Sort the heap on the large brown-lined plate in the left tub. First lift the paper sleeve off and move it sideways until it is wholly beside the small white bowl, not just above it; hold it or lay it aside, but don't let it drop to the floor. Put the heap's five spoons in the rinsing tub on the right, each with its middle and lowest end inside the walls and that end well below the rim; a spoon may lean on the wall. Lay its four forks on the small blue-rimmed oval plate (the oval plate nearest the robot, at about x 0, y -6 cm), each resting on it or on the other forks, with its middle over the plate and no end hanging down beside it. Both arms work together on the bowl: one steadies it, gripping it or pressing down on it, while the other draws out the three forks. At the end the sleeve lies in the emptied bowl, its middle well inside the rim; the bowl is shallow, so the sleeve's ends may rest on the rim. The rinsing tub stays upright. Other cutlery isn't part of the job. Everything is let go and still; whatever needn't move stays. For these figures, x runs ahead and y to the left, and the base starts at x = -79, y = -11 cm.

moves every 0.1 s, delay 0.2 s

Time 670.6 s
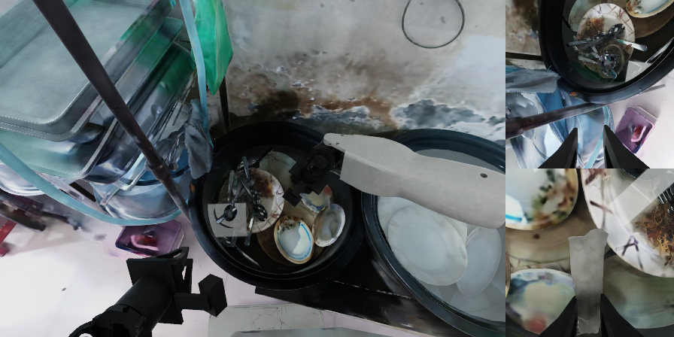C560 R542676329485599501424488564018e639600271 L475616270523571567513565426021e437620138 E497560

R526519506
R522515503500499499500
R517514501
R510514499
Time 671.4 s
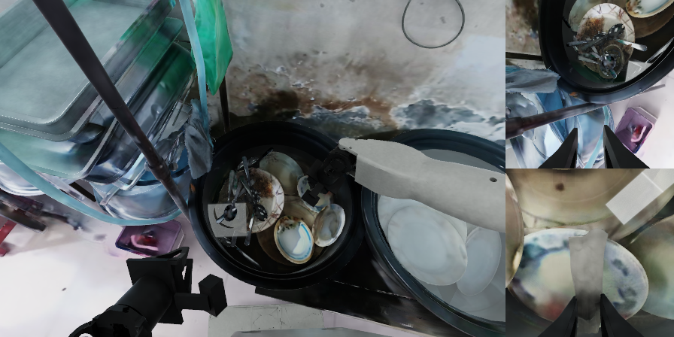C560 R555685334488599503422489562018e643599267 L475616270523571567513565426021e437620138 E497560

R501504498
R500505498
R499507498
R499507498
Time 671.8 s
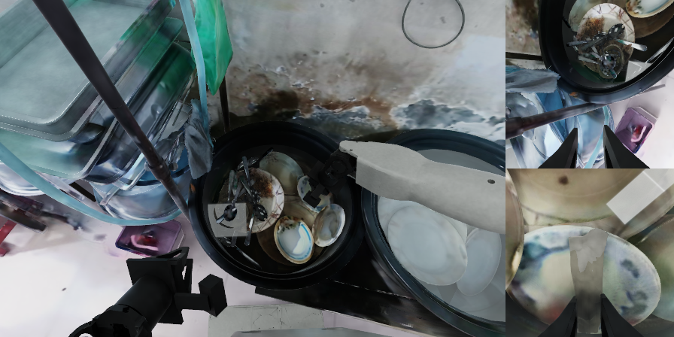C560 R557688334488599503422489562018e643599267 L475616270523571567513565426021e437620138 E497560

R497504497500499500516
R497501497500499500516
R497499498500499500512
R498498499
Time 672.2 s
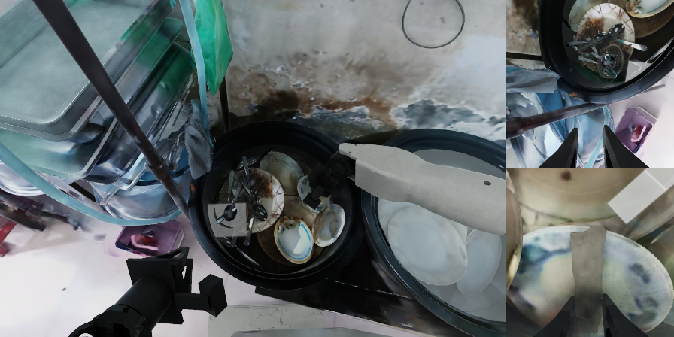C560 R558690334488599503422489562022e643600266 L475616270523571567513565426021e437620138 E497560

R498498499
R498498499
R499498499
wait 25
R499479500
R498460500
R487463499500493500495
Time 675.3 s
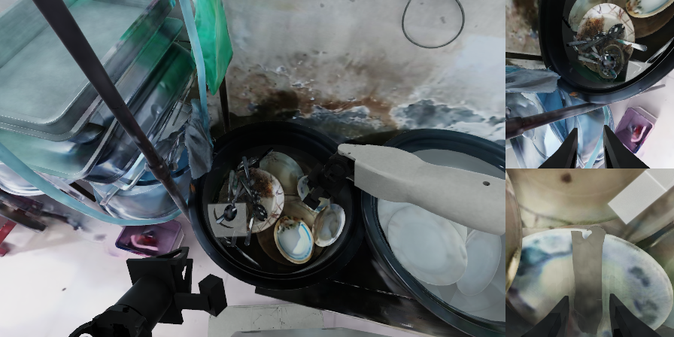C560 R557690333489599502422490561033e642600267 L475616270523571567513565426021e437620138 E497560

R481471507500487499495
R472484505498482498492
R462489501497480499492
R460492499497479499492
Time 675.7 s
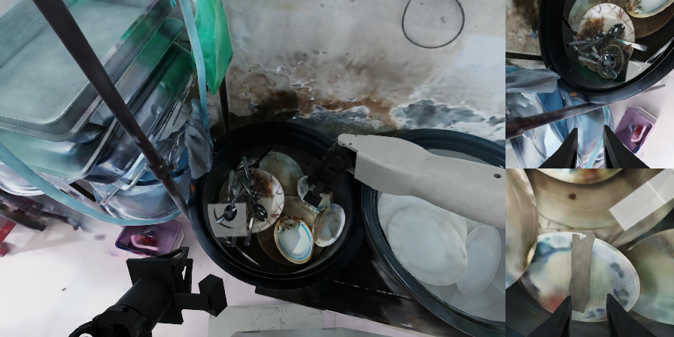C560 R553680332490599499415492552028e642597270 L475616270523571567513565426021e437620138 E497560

R462491500498480499500
R465492501498480499500
R464491501498480499500
R464490502498480499500e466503519
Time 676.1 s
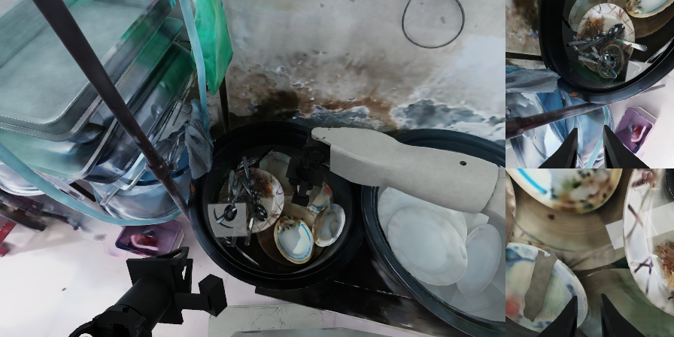C560 R539678330493599491403495525019e632598279 L475616270523571567513565426021e437620138 E497560

R463490501497480498500e465503518
R463492499497480498500
R462491500498480499500
R462491499497480499500
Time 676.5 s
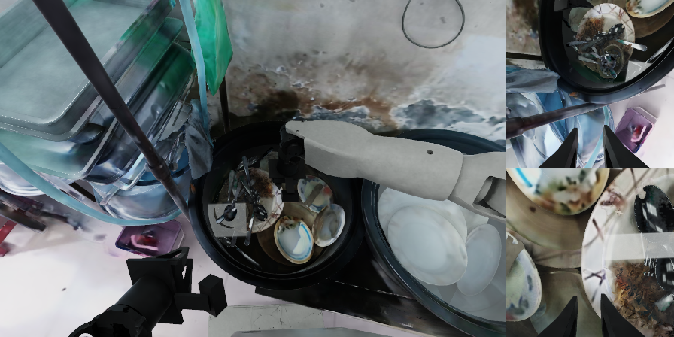C560 R526675331499599486400498497019e620599286 L475616270523571567513565426021e437620138 E497560

R463489501497481499500
R464491501498480499500e462484522
R467493500498481499500e465482521
R478492502499488499500
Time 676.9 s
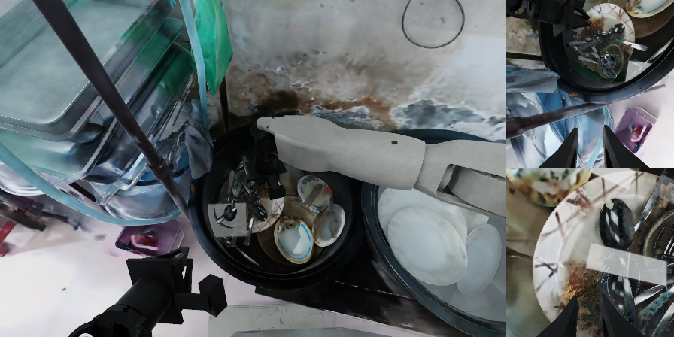C560 R513674330505598482405499469019e607598293 L475616270523571567513565426021e437620138 E497560

R487499504500496500500
R496509500500498500500
R500513499
R500513495
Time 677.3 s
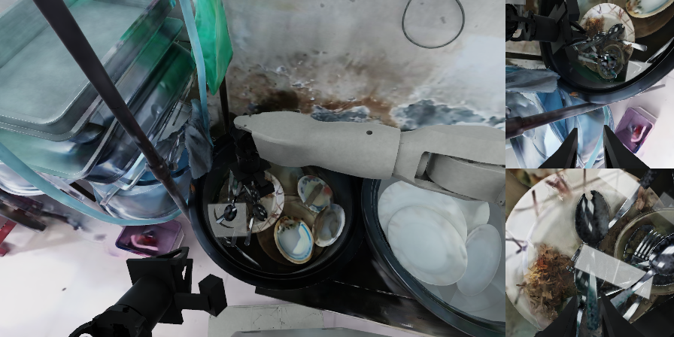C560 R505672331508598482411500455019e597595298 L475616270523571567513565426021e437620138 E497560

R499510496499499500500
R498507498
R497506498
R498506498
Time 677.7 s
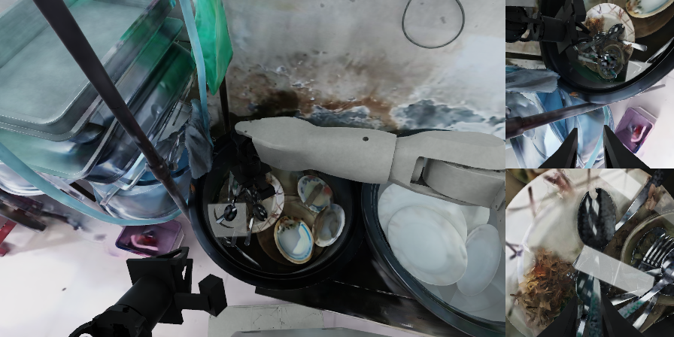C560 R506677330509598482411500454019e597597297 L475616270523571567513565426021e437620138 E497560

R498507498499499500500
R499504498
hold
hold
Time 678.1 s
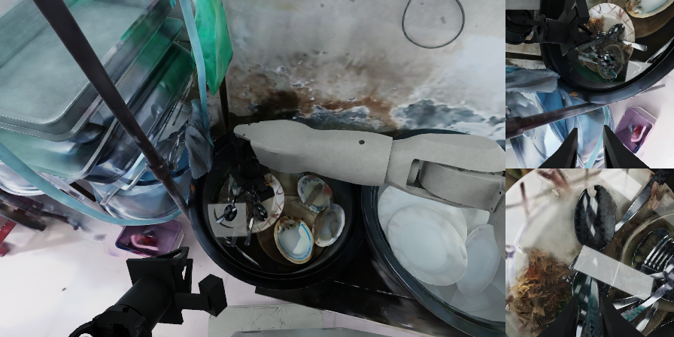C560 R505680330509598482412500453019e596598297 L475616270523571567513565426021e437620138 E497560

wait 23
R500502499
R500504499
R500506498
R500507498
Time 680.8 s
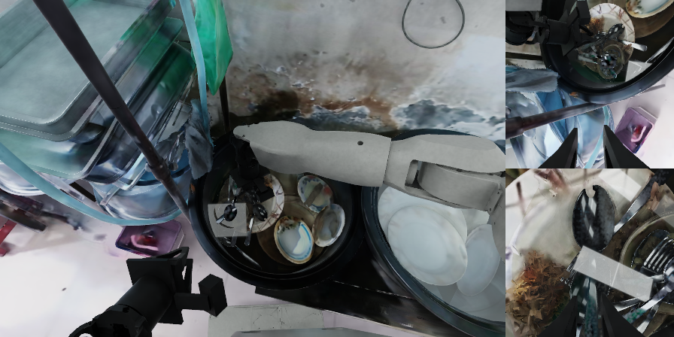C560 R505681330509598482412499453019e595599296 L475616270523571567513565426021e437620138 E497560

R501507498
R501505498
R501505499
R501504499
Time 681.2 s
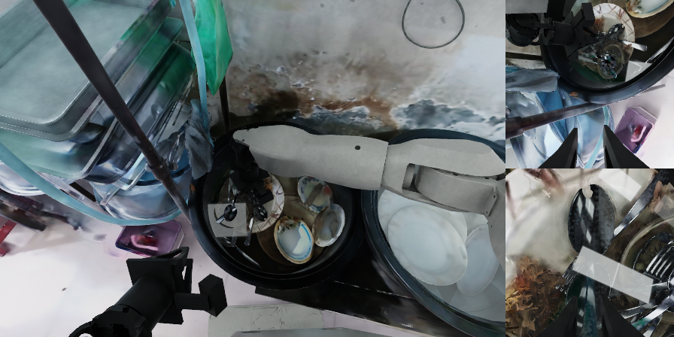C560 R505683329509598482412499453019e595600296 L475616270523571567513565426021e437620138 E497560

R501505499
R501505499
R501505499
R502504499
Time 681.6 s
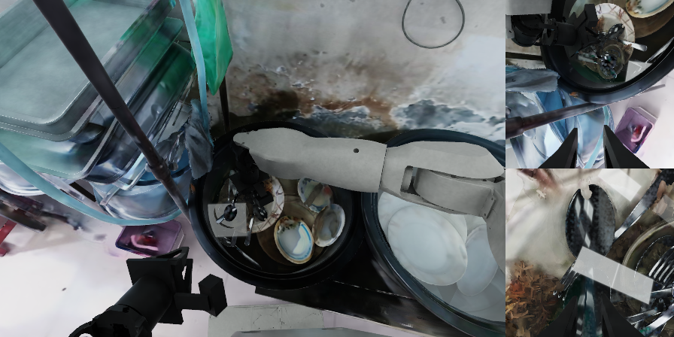C560 R505686328509598482412499453019e594602295 L475616270523571567513565426021e437620138 E497560

R501502499
hold
R501500500500500499494
R501499500500500499494
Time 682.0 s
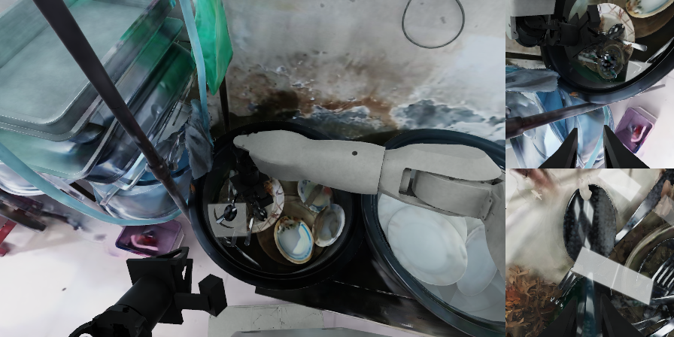C560 R505687328509598482412499453019e594602294 L475616270523571567513565426021e437620138 E497560

R501499501500500500490
R502499501501500500492
R502499501500500500494
R501499501500500500495
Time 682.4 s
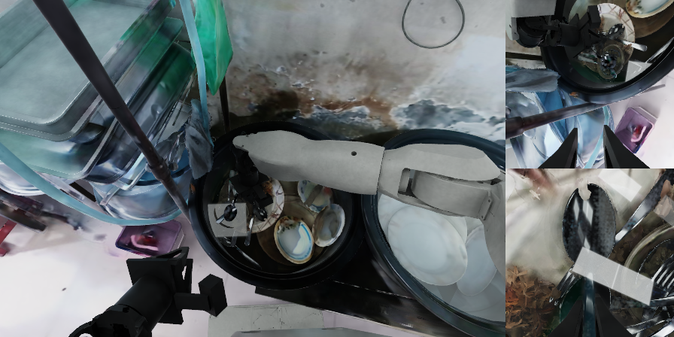C560 R504687328509598482412499453010e594603294 L475616270523571567513565426021e437620138 E497560

R500498500500500500495
R500498500500500500504
hold
hold
hold
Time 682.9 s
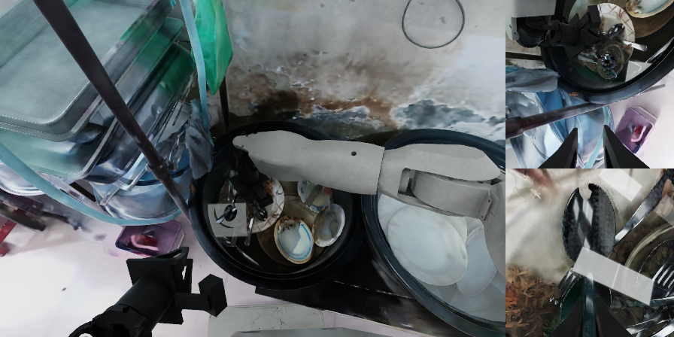C560 R504687328509598482412499453009e594603294 L475616270523571567513565426021e437620138 E497560

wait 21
R500489501
R500479502
R512463502
R524451506
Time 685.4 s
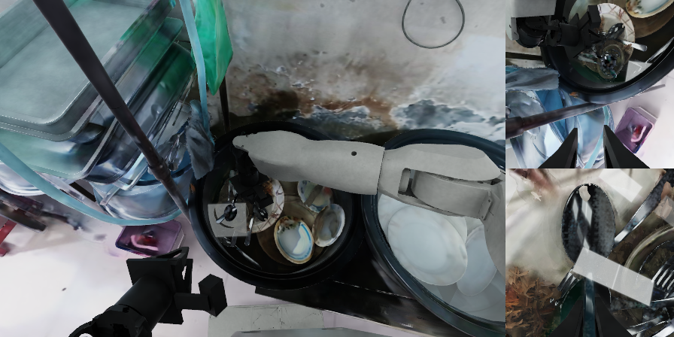C560 R505687327510598481412499453009e595602295 L475616270523571567513565426021e437620138 E497560

R538452511502510500500
R546461513502518499500
R550468509501521499500
R550472507500521499500
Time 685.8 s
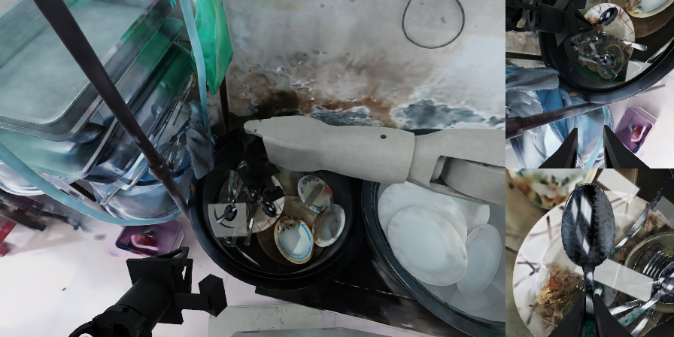C560 R513671327508598481409499458009e606594296 L475616270523571567513565426021e437620138 E497560

R549472505500521500500
R549471506500521500500
R550470506500521499500
R550470507500521499500
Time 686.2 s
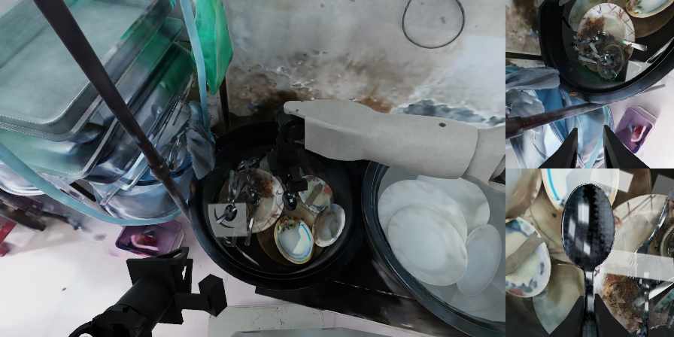C560 R530660329502598479401499486009e624587292 L475616270523571567513565426021e437620138 E497560

R531480506501513500500e527480489
R514491503501505500500e512487497
R500496501
R495497499
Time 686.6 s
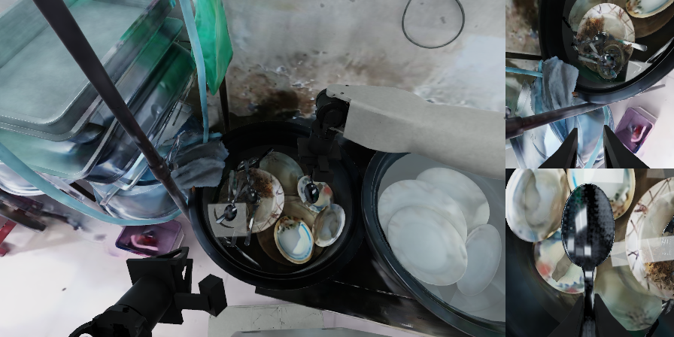C560 R545652330498598479400500508009e637581285 L475616270523571567513565426021e437620138 E497560

R497498499
R498498499
R498499499
R499499499
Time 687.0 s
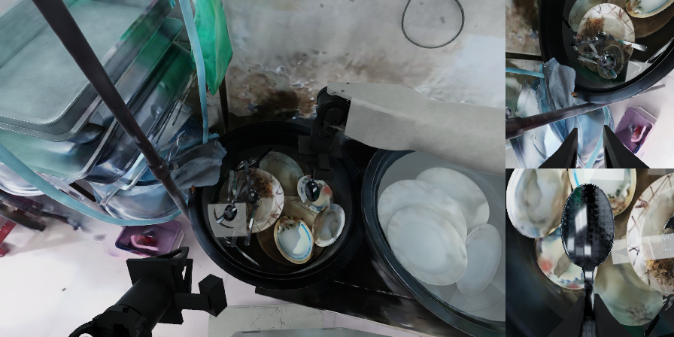C560 R546651331498598480400500509009e638579286 L475616270523571567513565426021e437620138 E497560

hold
hold
hold
hold
hold
R500498500
R500498500
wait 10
R515496500500503500500
R530494499500507500500
R541494498500510499500
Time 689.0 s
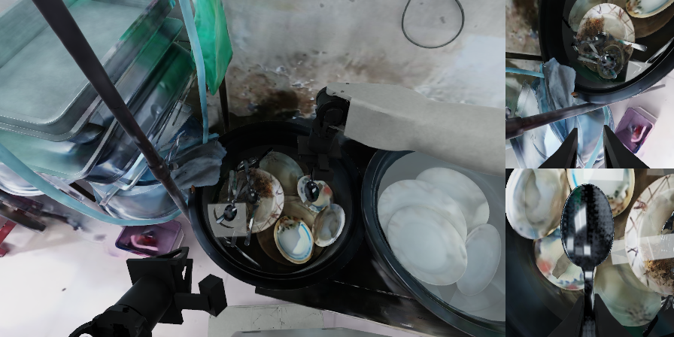C560 R545651331498598480400499509009e638579285 L475616270523571567513565426021e437620138 E497560

R533496502500508499500
R530495500500507500500
R530494498500508501500
R536493497500510500500
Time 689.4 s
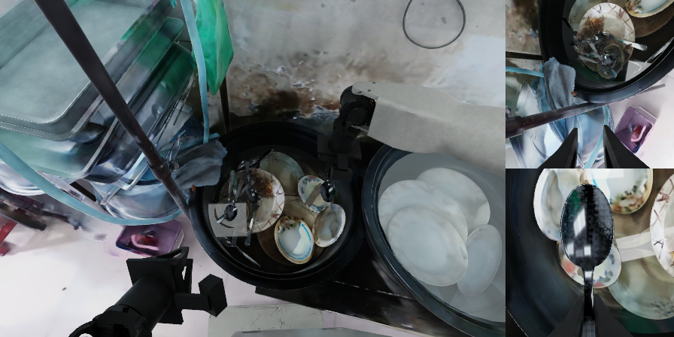C560 R558649330497598480402500519009e647576279 L475616270523571567513565426021e437620138 E497560

R531495500500508499500
R531496500500507500500
R531494498500508500500
R537493497500510500500
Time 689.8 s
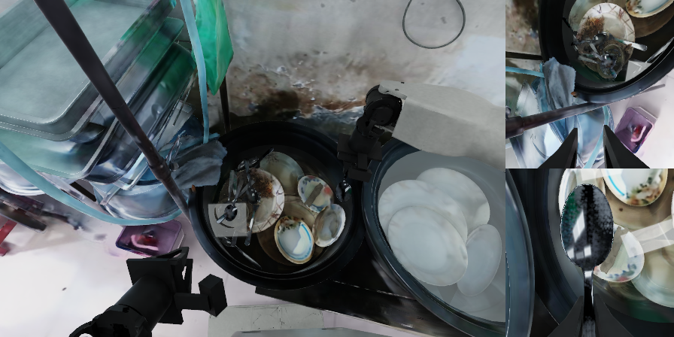C560 R569648329494598480404500529009e654573271 L475616270523571567513565426021e437620138 E497560

R531495499500507499500
R531497499501507500500
R532497498501508500500
R538495497500509500500
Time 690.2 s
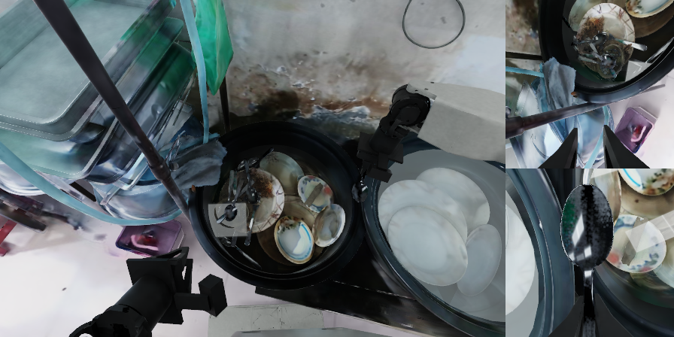C560 R580646328492598481408500539009e661570263 L475616270523571567513565426021e437620138 E497560

R531496498500507499500
R530497499500505500500
R532498497500504500500
R539498495500504500500
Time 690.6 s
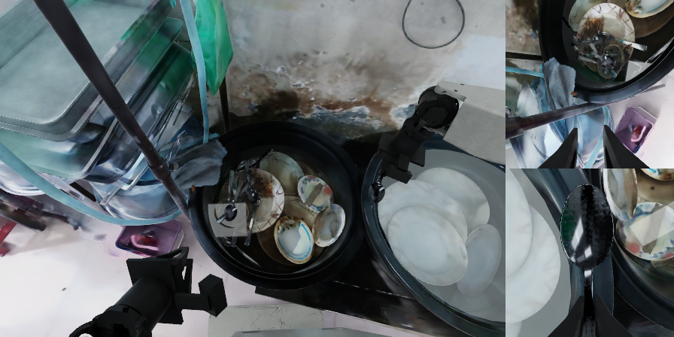C560 R592645326490598482412500548009e666567256 L475616270523571567513565426021e437620138 E497560

R531498497500503499500
R530498497500504500500
R532499497500504500500
R537499495500504500500
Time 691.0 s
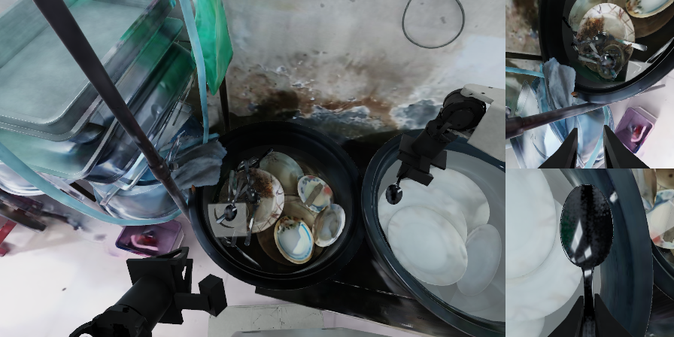C560 R603645324489598482414500552009e670564248 L475616270523571567513565426021e437620138 E497560

R531499496500503499500
R531500496500503500500
R533501496501504500500
R539502494500505500500
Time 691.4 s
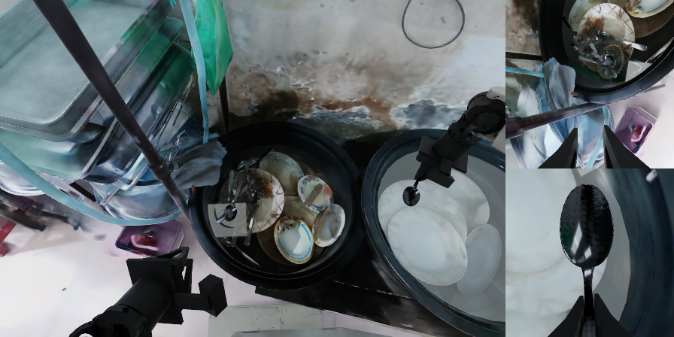C560 R614645323488598483417500556009e673562242 L475616270523571567513565426021e437620138 E497560

R531501495500504499500
R529507496500503499500
R528514495500502500500
R532519493499503500500
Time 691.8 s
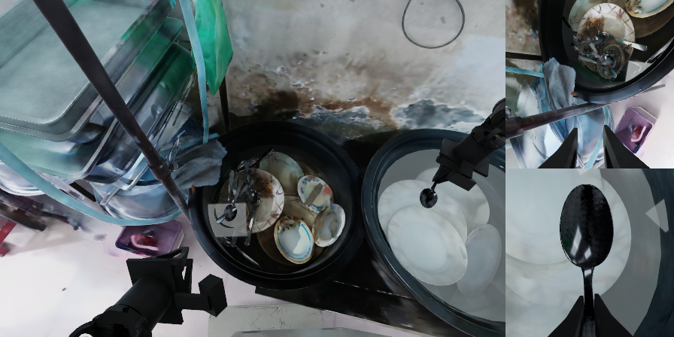C560 R626646321487598484420499560009e675560236 L475616270523571567513565426021e437620138 E497560

R526514493
R521518495
R516526497
R516531496
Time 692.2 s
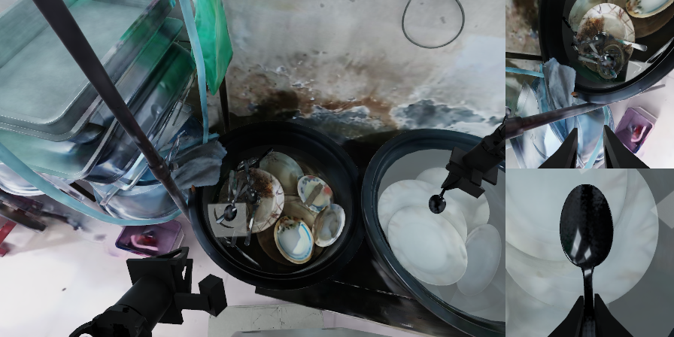C560 R635653319486598484422499562009e676560233 L475616270523571567513565426021e437620138 E497560

R512524494
R507519495
R506517498
R505516499
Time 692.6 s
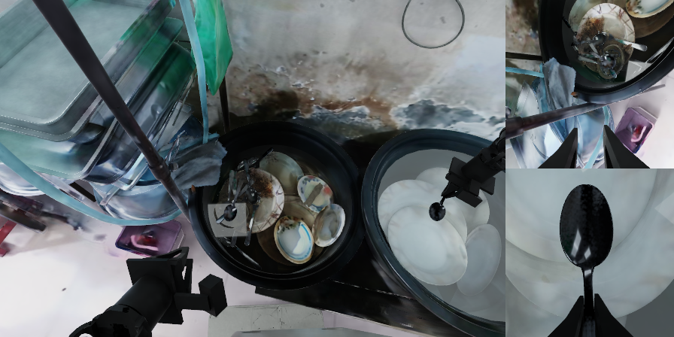C560 R640663317487598484422500563009e676562233 L475616270523571567513565426021e437620138 E497560

R506514499
R504511499
R503510498e499506499
R503508498e499506499
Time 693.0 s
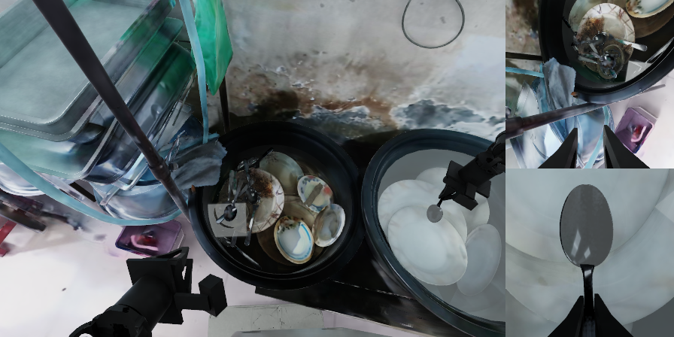C560 R642667318486598485422499563009e675563234 L475616270523571567513565426021e437620138 E497560

R503509496
R504511494
R503508498
R502504500
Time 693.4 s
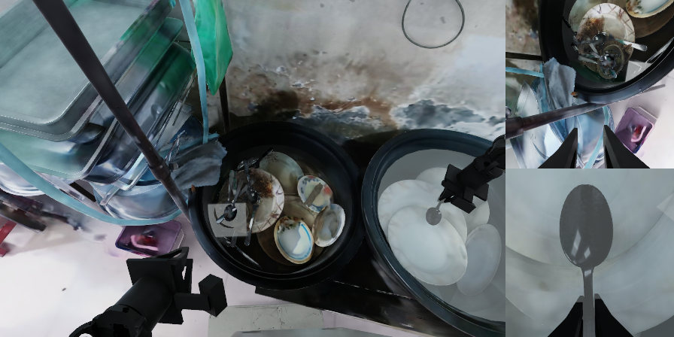C560 R643671317486598484422499563009e675565234 L475616270523571567513565426021e437620138 E497560

R500501500500499500522
R500500500500499500522
R500500500500499500515
hold
